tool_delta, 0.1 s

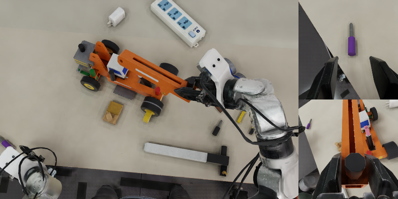R 72 718 268, -77 56 32, 54 29 79, 26. L -334 885 154, -64 56 53, 63 -1 78, 40. Camera 935, 0 95 32, 100 0 0

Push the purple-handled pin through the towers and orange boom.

R500500500500500500485 L497500499499499501501
